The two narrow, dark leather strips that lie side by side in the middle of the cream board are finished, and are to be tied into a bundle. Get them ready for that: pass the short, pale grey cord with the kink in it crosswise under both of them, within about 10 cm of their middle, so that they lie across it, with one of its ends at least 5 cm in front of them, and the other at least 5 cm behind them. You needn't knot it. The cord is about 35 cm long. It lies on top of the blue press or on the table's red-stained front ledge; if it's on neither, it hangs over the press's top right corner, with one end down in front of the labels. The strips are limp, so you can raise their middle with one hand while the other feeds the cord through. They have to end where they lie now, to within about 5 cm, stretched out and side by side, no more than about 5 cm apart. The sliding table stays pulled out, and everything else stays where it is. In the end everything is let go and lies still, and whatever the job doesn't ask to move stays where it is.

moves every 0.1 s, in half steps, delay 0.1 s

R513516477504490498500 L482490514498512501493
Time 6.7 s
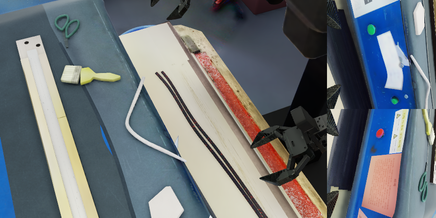C551 R490736546436559451440500580095e603726581 L555737391420559491489501599095e664726441

R526532455506480499500 L466480525496524505493
R527536458505480497500 L465478523496524505494
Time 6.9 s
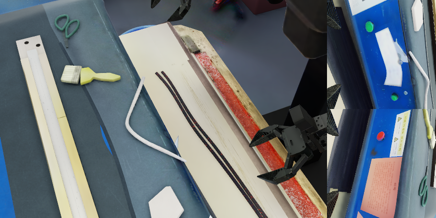C551 R492738541439560448434498575095e605725582 L552735394418557497497502600091e664725439

R530540459507482496493 L467482522497524504490
R533540451508478498493e508480541 L460476526496528505492
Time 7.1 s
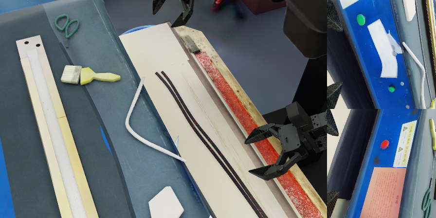C551 R494742537443561446430497571094e606724584 L549733396417556503506503600087e663725435

R531536456505480497494e505480543 L466480521495522503494
R529538462507480496493 L465480523496522505491
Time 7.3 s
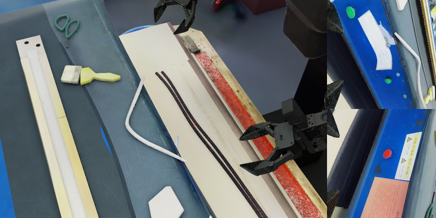C551 R498745532447563443425496566088e607723587 L545731398417555509514505599082e662724431

R532540453507478496495 L460476531496528505492
R529536457507480496500 L467480522495524503494e486486453
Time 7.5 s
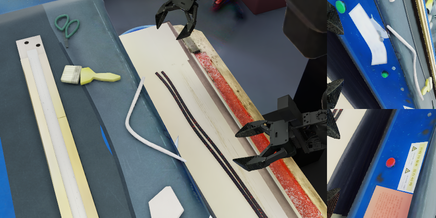C551 R501749527452564440420496559086e606721590 L541729402418554517524506597077e660723426

R527536458508480498495 L464478522496524505490
R529538453508478498500 L461478525496526505492
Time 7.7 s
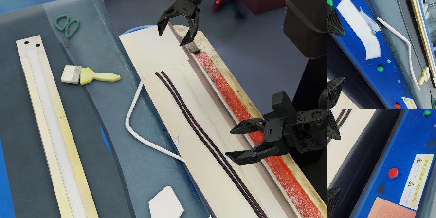C551 R503752523457566439416495554084e605721592 L538727404419553523532508594074e658722421

R527534458506482499500 L466480521496522505494
R524530456506480499495e471492522 L465480523496524505491
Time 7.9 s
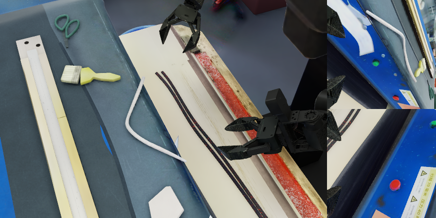C551 R506756518462568437412494548081e603720594 L534725407420552529540510591068e655721417

R528536451508478498500e460494523 L461478528496528505493
R523530458506480499500 L464478522495522503494
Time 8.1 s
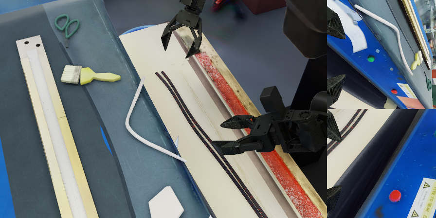C551 R509760513467570436409494541079e600719596 L530723410423551537549512586064e652719413

R524530456506480499494 L464478522495522503491
R525536450507478501495 L461476528494528506492
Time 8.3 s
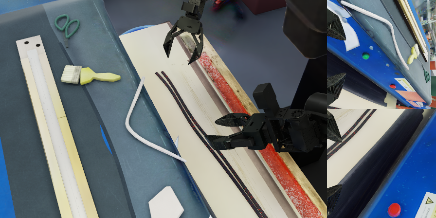C551 R512763509472571436406494534077e597719597 L527721412425551542555514582060e648718409

R524530456506480499500 L466480521496524505494
R523530458506480499495 L465478523497524504491
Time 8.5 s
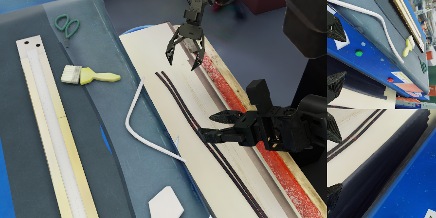C551 R515767504477573435404494527074e593720597 L524719415428551548563516576055e644716406

R524532451507478501500 L461476528496526505492
R524530456506480499500 L464478522496522505494
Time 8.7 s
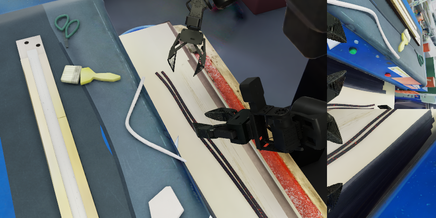C551 R518770499482575436402494520071e590720596 L520717418433550554569518570050e639714403

R523528454506480499495 L464478522496524505491
R523534449507478501500 L459476524494528506492
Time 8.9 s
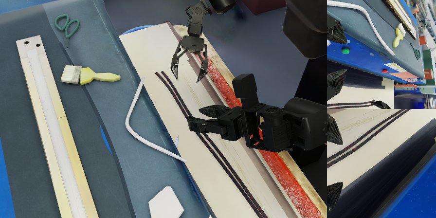C551 R521773495487576437401494513070e585721595 L517715420437550559575520563047e634712401

R521528455504480500500 L463480520496522505494
R522528456504480500495 L461484516495522503492
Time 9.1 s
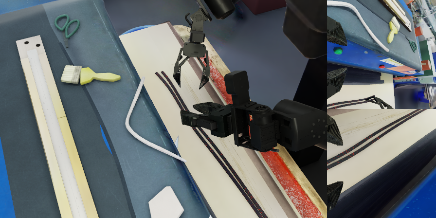C551 R524777490493577437400495505067e582721593 L513713423441550563580522556042e628710399

R524534451506478499500 L456488519490524503494
R521528455506480499500 L457488516490520503500
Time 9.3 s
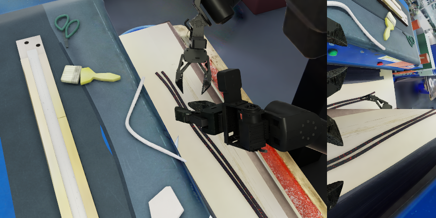C551 R527781486498579439400496498065e578722590 L509712424447552567584525548038e622708398

R518526454505480502495 L453492514487518500500
R525532448506476499495 L445498511479520500500
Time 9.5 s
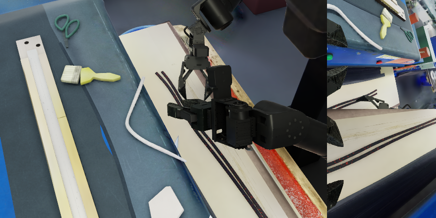C551 R529783482502580440401495491063e574723587 L505712426451555568587527541037e615705397

R521528455506480499500 L452496512482516500500
R514526454505482502500 L446500509482516500500
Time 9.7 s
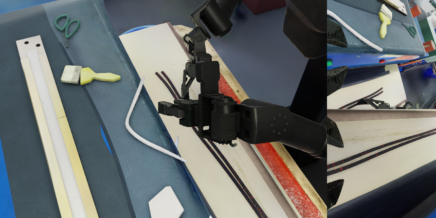C551 R532787477507582443402497483060e571724583 L500712427455560567589529534037e608702397

R523536449504480500500 L438506506478520501500
R518526461502486499500 L452502508482514500500
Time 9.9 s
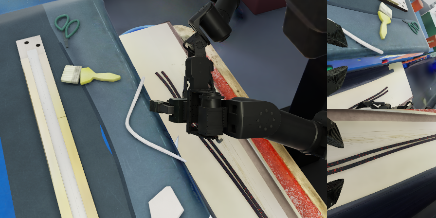C551 R534791472512583445403498476059e568724579 L494714427460565565592532525037e602699398

R514524467503490501500 L454500507484514500500
R514528467504488500500 L451506506481516499500e438446508
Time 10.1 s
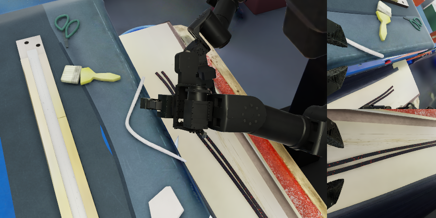C551 R535793470513583446404498473059e566725576 L490714428463569563593533519037e595695399

R518526466504488498500 L451502506482514500500e442444511
R505512479501494502500 L472498499489508501500
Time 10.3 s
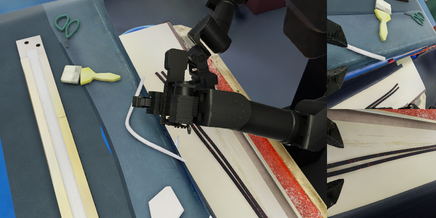C551 R538796466517584448405499469059e565725573 L485715429466573560593534511037e590690400

R505510484501494502494 L477500503493506499495
R505514484502494499494 L476504502490508498495
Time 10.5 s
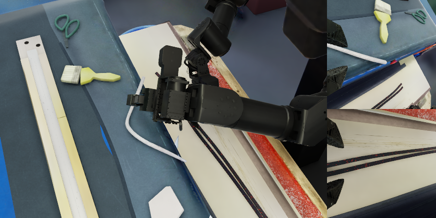C551 R539797465517584449406499467058e565725571 L483715428468574559594534509036e586687401

R507512483 L475500504491508500500
R504508486500496500500 L480500501493506499500
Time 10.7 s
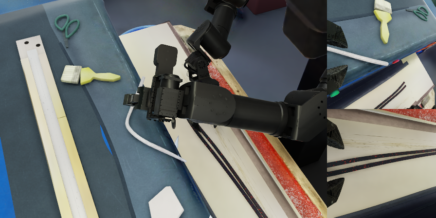C551 R539799464518584449406500466054e564726569 L480715429469576557594534505033e583685403

R505508488501494502500 L485502501493504499500e481472503
R502506490 L486500503494504501500e487472500
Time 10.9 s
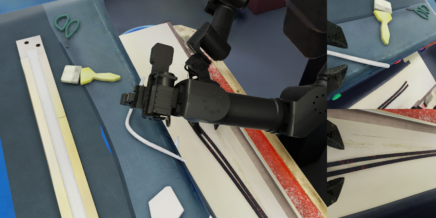C551 R540800463519584450407500464054e564726568 L479716430471577557594534502033e581682404

R503504489 L489500497493504499500
R502506492500498500500 L489500497
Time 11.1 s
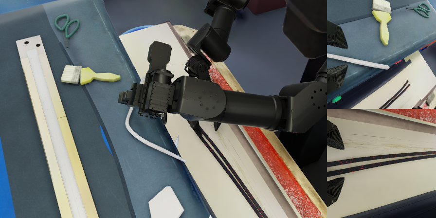C551 R540800462519585450407500463054e564726567 L478716429471578555594534500033e580680404

R502506492500496500500 L488500502496504500500
R501504493 L489502501
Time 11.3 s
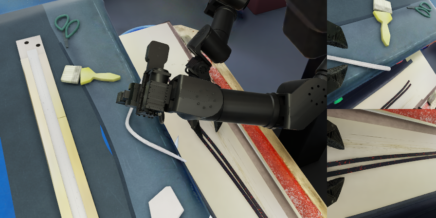C551 R541801461520585451407500462054e563726566 L476716429472579554594534499033e578679405

R500502496 L494500501
hold
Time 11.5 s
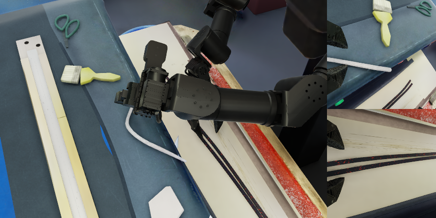C551 R541802461520585451408500462054e563726566 L476716429472579554594534498033e577678406

hold
hold
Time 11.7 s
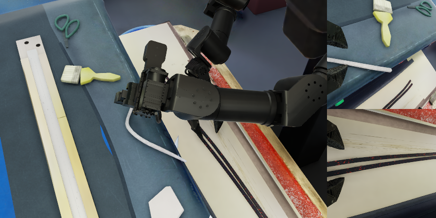C551 R541802461520585451408500462054e563726566 L476716429472579554594534498033e577678406

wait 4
R499502498 L501502497
R496504497 L501504493
R495506498 L502506490
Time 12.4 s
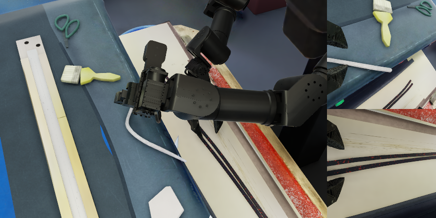C551 R540802460520585451408500462054e563726566 L476716429472579554594534498033e577678406

R495504498 L501504493
R495506498 L501504493500500500494
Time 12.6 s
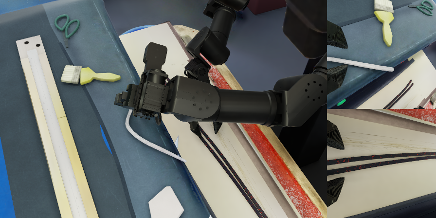C551 R540803460520585451408500462054e563726565 L476717428472580554594534498033e577678406

R495506498 L501506493500500500494
R496508500 L501508493500500500495
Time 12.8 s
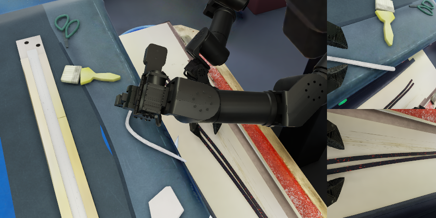C551 R540803460520585451408500461054e563726565 L476718427472580554594534498029e577678406

R497504499 L500504496
R497504499e487494500 L498506496e502490495
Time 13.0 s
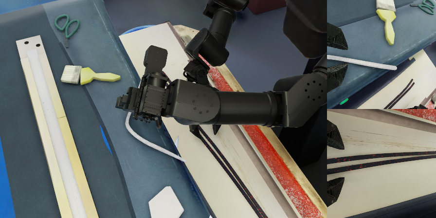C551 R540804460520585451408500461054e562726565 L476718427473580554594534498027e577677406

R497508499e487494500 L497508499e502492495
R494512506 L502512490
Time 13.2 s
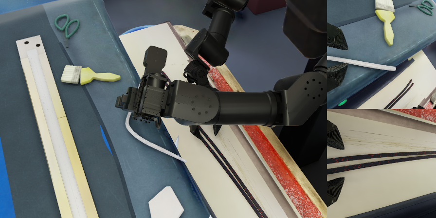C551 R539804460520584450408500462054e562725565 L476719427473580554594534497027e577677406

R497512504 L500512496
R498512501 L501512497
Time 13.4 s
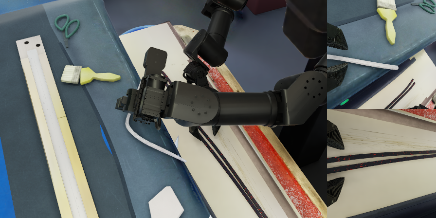C551 R539805460520585451408500462054e561725565 L476720427472580554594534497027e577677406

R500512500 L501514497
R500506500 L501510497
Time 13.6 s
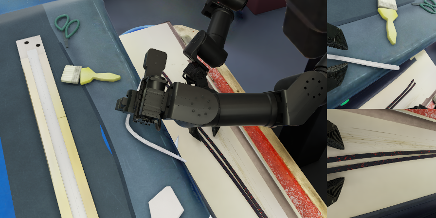C551 R539807460520585451408500462054e561725564 L476721427472580554594534497027e577677406

R500506500 L502510499
R502510499 L501514502
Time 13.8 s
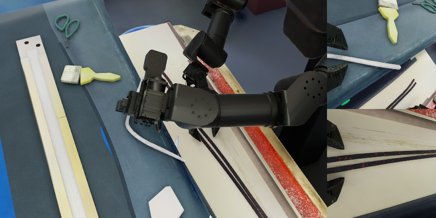C551 R539807460520585451408500462054e561725564 L476721426472580554594535497027e577677406

R502512499 L501518502
R500500500 L500500500
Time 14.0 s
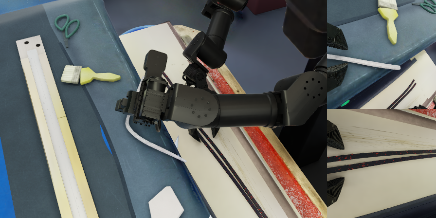C551 R539808460520585451408499462054e561725564 L475721427472579554593536497027e577677406

R500500500 L500500500500500500500
hold
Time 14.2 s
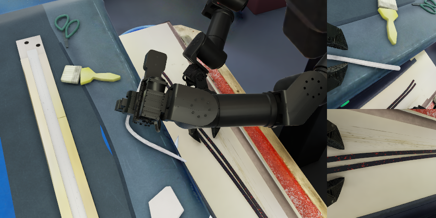C551 R539808460520585451408499462054e561725564 L475721427472579554594535497027e577677406

hold
hold
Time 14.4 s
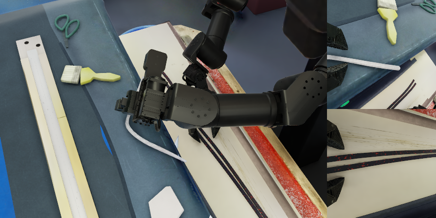C551 R539808460520585451408500462054e561725564 L475721427472579554593535497027e577677406

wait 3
R500504500
R501510502
R500500500
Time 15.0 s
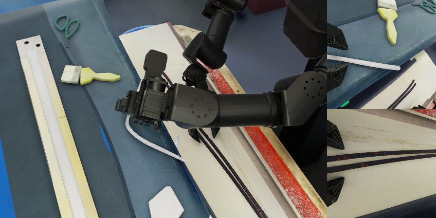C551 R539808459520584450408499461054e561725563 L475721427472579554593535497027e577677406

R500500500500500500500
hold
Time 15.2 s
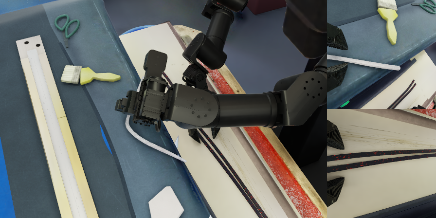C551 R539808459520584450408499462054e561725563 L475721427472579554593535497027e577677406

hold
hold
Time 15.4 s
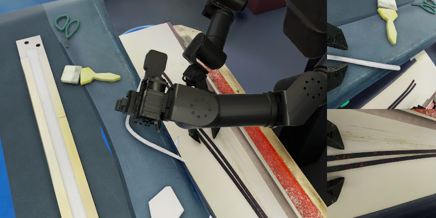C551 R539808459520584450408499461054e561725563 L475721427472579554593536497027e577677406

hold
R501498502500500500480 L502502499500500500485
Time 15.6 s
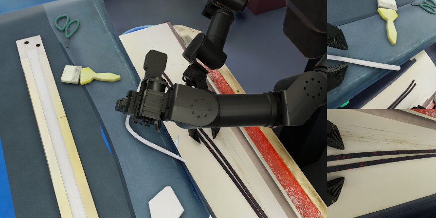C551 R539808459520584450408499461054e561725563 L475721427472579554593536497027e577677406

R504494503500500500480 L502504499500500500485
R504494503500500500465 L503504501500500500477
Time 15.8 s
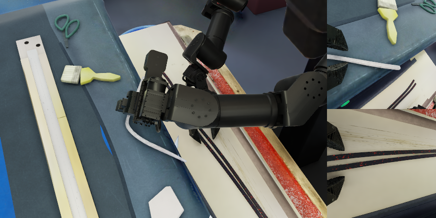C551 R539807459520584450408499461040e561725564 L475721427472579554593536497016e577677406

R504496503500500500474 L503504501500500500484
R502500504502500499480 L501502502500500500492
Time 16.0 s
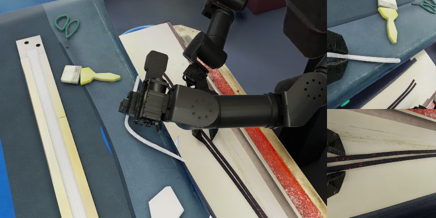C551 R539807459520584450408499461022e561725564 L476721427471579554593536497009e577678406

R500502504502500499489 L501502502500500500492
R500498504500500500489 L505488502500494500492
